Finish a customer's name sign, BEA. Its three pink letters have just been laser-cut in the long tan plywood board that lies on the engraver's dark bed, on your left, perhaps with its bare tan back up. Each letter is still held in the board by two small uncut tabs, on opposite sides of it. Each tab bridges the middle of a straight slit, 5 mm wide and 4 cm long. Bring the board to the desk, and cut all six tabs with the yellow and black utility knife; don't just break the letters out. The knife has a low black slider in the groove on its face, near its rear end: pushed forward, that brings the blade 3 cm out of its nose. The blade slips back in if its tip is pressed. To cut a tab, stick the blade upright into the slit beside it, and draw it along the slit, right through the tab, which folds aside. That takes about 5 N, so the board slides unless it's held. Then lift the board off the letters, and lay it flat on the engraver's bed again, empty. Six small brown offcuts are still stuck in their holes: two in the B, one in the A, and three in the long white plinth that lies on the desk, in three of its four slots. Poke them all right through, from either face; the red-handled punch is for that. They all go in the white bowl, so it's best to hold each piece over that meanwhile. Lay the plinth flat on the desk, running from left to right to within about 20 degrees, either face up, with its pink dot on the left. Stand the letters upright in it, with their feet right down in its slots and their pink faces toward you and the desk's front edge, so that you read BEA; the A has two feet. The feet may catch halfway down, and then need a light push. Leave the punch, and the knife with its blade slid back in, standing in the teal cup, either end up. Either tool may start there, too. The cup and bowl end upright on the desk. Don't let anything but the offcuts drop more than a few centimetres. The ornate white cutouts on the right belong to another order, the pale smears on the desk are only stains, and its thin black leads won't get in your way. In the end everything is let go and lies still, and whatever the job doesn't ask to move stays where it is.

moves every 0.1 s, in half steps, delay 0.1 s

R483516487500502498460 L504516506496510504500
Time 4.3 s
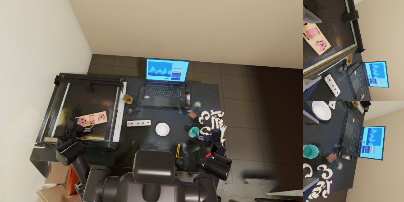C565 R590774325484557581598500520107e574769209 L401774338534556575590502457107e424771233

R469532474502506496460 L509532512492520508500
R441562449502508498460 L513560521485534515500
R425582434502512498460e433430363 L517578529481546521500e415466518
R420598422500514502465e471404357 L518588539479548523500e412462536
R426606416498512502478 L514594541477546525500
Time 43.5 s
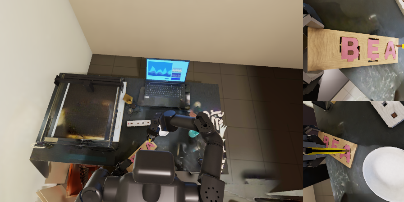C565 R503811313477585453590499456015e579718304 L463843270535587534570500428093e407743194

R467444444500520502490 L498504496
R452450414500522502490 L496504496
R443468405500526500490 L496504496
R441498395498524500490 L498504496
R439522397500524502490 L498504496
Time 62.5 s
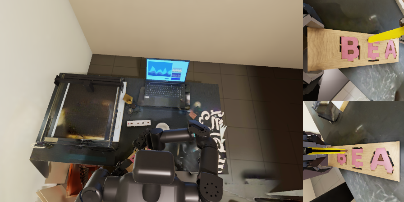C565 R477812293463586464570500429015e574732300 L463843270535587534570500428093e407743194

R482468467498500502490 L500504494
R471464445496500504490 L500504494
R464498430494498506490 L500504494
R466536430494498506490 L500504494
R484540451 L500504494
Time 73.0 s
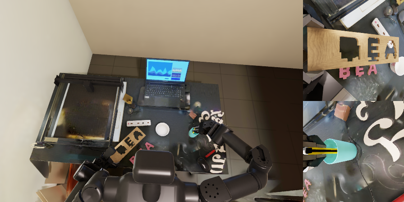C565 R586815334458590513471500404015e629714260 L437811287534588532571498430093e397733196

R500506498 L394462577504496504490
L392472582504494504490
L392476584504494504490
L392484586
L392492586502496502490
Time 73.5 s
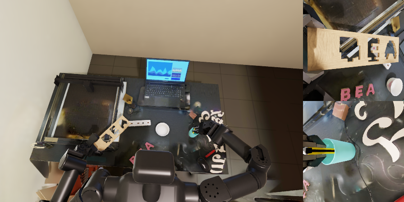C565 R587816334458590513471500404015e629714261 L410805306532588534573500432093e390736208

L390500584
L392504584502496502490
L392510584e476508579
L394516583502496500490e480508585
L394520585502494500490
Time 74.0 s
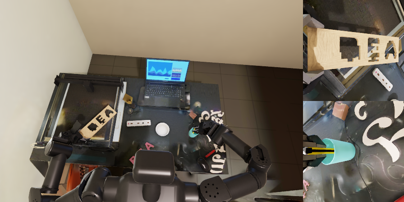C565 R587816334459590513471500404015e629714261 L383807327531588536575501434093e383737227

L394522583
L408534575502496502490
L421546566
L458572540
L485586525
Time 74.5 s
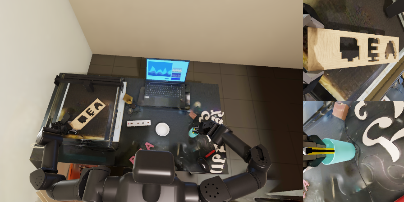C565 R587816334459590513471500404015e629714261 L363818341529588537576502435093e382739248

L504584510
L506568508
L502540508
L504522506
L502508504
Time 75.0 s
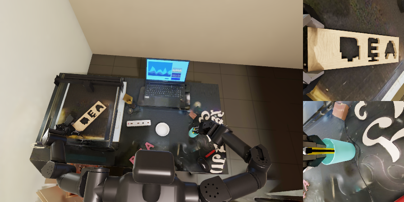C565 R587816334459590513471500404015e629714261 L362834343529588537576502436093e389746259

L504504502
hold
hold
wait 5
R500500500500500500514 L500502500500500500514
R500500500500500500510 L500500500500500500514
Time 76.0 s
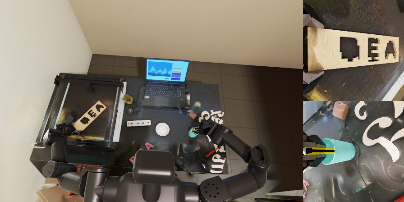C565 R587816334459590513471500404015e629714261 L362835343529588537577502436093e389746260

R498486500500500500508 L500488500500500500512
R498470502 L500474498500500500505
R496448502498506508500 L508466496500502500500
R492432502497510516500 L520464495500504500500
R488430499494518534500 L532470496500506498500
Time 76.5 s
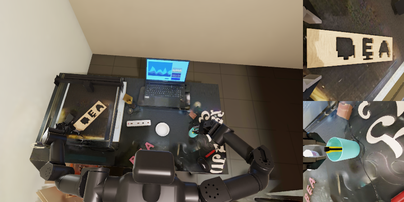C565 R584807333453588512469496405024e630712258 L365828344531587538576501435106e387744255

R484432497489526551500 L538474496500508498500
R494442492485530555500 L542476496500510498500
R494444490485530555500 L542476496500508498500
R497452488485530555500 L544478498500508498500
R499458488483530557500 L544478498500510500500
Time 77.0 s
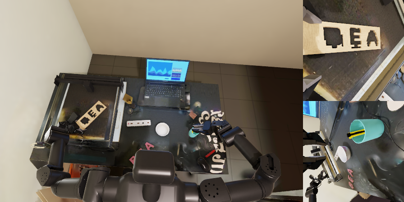C565 R579791331421559517457467416024e633710251 L375822344535587536572500430106e384742250

R501466484483530557500 L544478500500510498500
R501470482483530555500 L546478500500508498500
R503476480481530555500 L546478500500508498500
R503480480481530557500 L548478502502510498500
R505488478481530557500 L546480502502510498500
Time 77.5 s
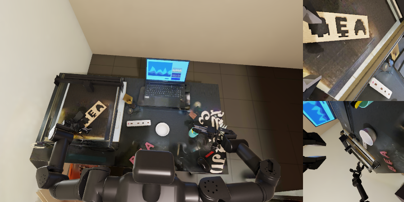C565 R577780328408514536465433435024e633713246 L388817345539586534566500425106e384742247

R505490476481530557500 L548482500500510498500
R501492474481530557500 L550482499500510498500e506508498
R501494474481530557500 L552484501500512496500e508512500
R505500474481530557500 L554486503502510496500
R507506474481530559500 L554486505502510498500
